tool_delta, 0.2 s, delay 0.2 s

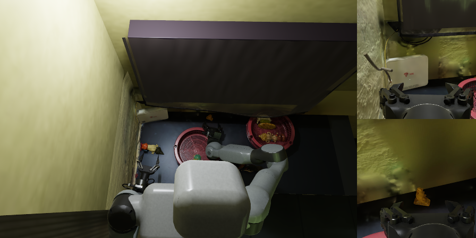R 213 1459 535, 6 61 79, 98 13 -17, 89. L -178 1335 286, 19 26 95, 98 1 -19, 89. Camera 1540, -1 93 36, 100 1 0

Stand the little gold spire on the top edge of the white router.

R497500510499501501500
